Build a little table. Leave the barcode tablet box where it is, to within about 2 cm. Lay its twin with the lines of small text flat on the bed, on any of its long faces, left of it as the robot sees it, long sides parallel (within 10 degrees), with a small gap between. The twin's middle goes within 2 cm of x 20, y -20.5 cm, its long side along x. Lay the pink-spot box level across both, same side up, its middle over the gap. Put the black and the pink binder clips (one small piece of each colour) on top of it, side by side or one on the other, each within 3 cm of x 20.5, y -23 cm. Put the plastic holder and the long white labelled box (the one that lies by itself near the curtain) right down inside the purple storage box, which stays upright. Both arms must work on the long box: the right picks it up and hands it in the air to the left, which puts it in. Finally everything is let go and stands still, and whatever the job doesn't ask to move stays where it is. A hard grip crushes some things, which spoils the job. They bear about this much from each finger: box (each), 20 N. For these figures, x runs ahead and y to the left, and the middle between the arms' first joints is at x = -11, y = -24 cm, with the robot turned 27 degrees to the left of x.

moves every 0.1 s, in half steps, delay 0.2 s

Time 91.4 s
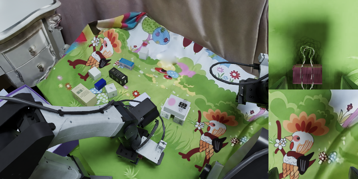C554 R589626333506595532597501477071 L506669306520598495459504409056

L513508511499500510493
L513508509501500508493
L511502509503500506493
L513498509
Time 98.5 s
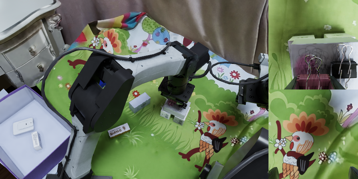C554 R589626333506595532597501477071 L538651349509599514587499451032

L495510513
L495508513
L495508513
L497506512
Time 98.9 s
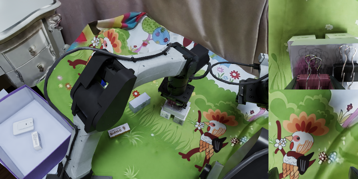C554 R589626333506595532597501477071 L538653349508599513587500451032

L499502510
L501498506
L500498504
hold
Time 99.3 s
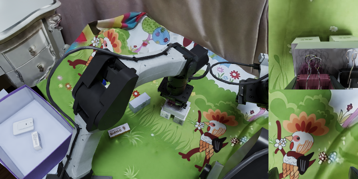C554 R589626333506595532597501477071 L537654350506599514588501452032

hold
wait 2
L502500500500500498514
L502500500500500498508
L500498498
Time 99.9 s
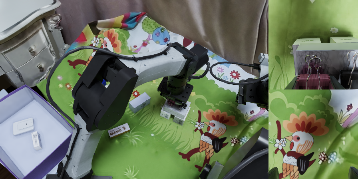C554 R589626333506595532597501477071 L537653351507599514588501452034

hold
L500492496
L500486496502500498500
L499472494503500494500
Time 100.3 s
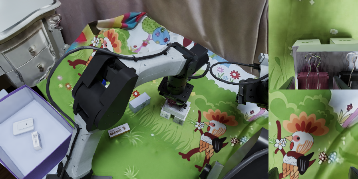C554 R589626333506595532597501477071 L537653351507599515588501452040

L497456494505500491500
L493430491507500489500
L487406487509500489500
L460400484507500491500
L438402484507500491500
L420424483505502493500
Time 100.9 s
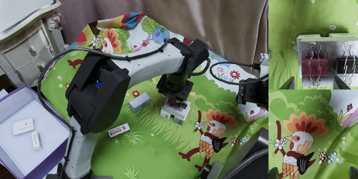C554 R589626333506595532597501477071 L535645349509598516588500453040

L411454476
L413482468498506502500
L412492466496508502500
L412490466496508502500
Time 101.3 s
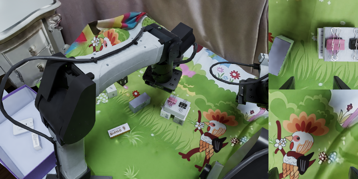C554 R589626333506595532597501477071 L523634349512597521589499455040

L414486466496508500500
L416484466496508500500
L416488464496510500500
L422490465496510500500
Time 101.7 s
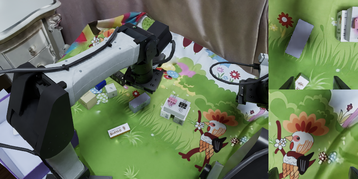C554 R589626333506595532597501477071 L507631347510597521590500456040

L449496471498510498500
L459498472498512498500
L461502471496510498500
L459500472496508500500
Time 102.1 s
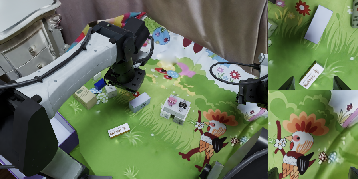C554 R589626333506595532597501477071 L497629345510597521590500456040

L465500473496508498500
L473502472496510498500
L478504474494508499500
L488504475494508499500
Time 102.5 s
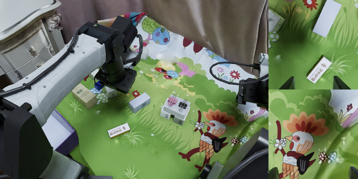C554 R589626333506595532597501477071 L491628344510597521590500456040

L488506475496508498500
L488504475496506498500
L484502475496506498500
L484504475496506498500
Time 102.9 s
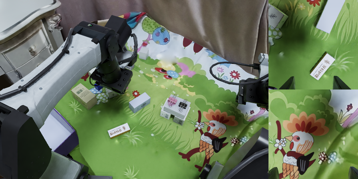C554 R589626333506595532597501477071 L488628343510597520589500455040

L490504477496506498500
L494506476496506498500
L498508478496506498500
L498508480496506498500
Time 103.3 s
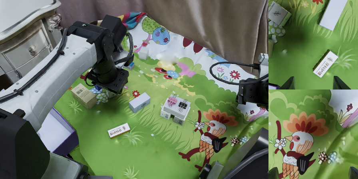C554 R589626333506595532597501477071 L486627343510597521589500454040

L500508480496504498500
L500506480496504498500
L501504484
L501502490
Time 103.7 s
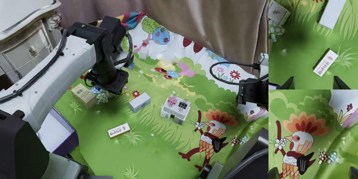C554 R589626333506595532597501477071 L486628342510597520589500454040

L501502494
L502502496
hold
hold
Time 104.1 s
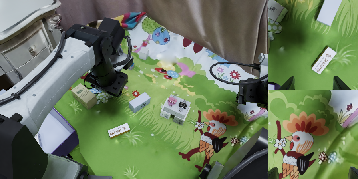C554 R589626333506595532597501477071 L486628340511598519588499453040

hold
hold
hold
hold
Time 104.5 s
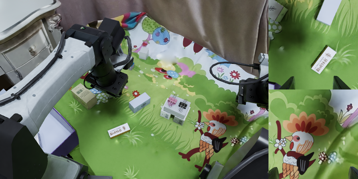C554 R589626333506595532597501477071 L486628340511598519588499453040

hold
hold
hold
hold
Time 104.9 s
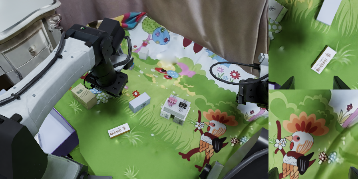C554 R589626333506595532597501477071 L486628340511598519588499453040

hold
hold
hold
hold
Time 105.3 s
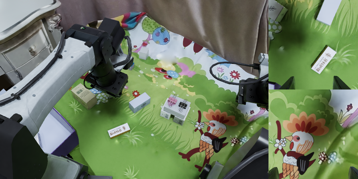C554 R589626333506595532597501477071 L486628340511598519588499453040

done
